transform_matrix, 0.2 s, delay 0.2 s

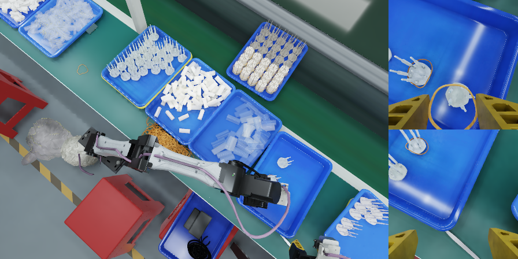R 189 -362 159, 55 31 -77, 49 -87 0, 62. L 242 -183 129, 27 -56 -78, -89 -45 1, 41. Camera 92 3 947, 21 16 -96, 62 -78 0
right matrix: 0.673 0.494 0.550 0.189 0.382 -0.869 0.314 -0.362 0.633 -0.001 -0.774 0.159; gripper: 0.062
left matrix: 0.359 -0.894 0.270 0.242 -0.695 -0.448 -0.563 -0.183 0.624 0.015 -0.781 0.129; gripper: 0.041

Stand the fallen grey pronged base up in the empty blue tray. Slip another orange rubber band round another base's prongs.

left matrix: 0.354 -0.890 0.286 0.239 -0.692 -0.456 -0.560 -0.188 0.629 0.000 -0.777 0.124; gripper: 0.038
